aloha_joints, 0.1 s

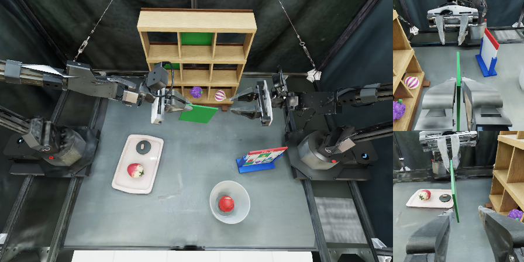R joints -40 -18 69 -51 -58 30, 102 -133 210, -1 100 -9, 100 1 0, 31. L joints 16 -10 40 65 -14 -56, 81 11 227, 3 -92 -40, -100 -1 -5, 5. Camera -259 -7 723, 46 -1 -89, 1 -100 2
[0.274, -0.181, 0.703, 1.134, -0.237, -0.983, 0.08, -0.700, -0.317, 1.202, -0.886, -1.010, 0.521, 0.51]

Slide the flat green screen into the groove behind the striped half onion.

[0.298, -0.145, 0.664, 1.118, -0.294, -0.967, 0.00, -0.700, -0.317, 1.202, -0.886, -1.010, 0.521, 0.49]
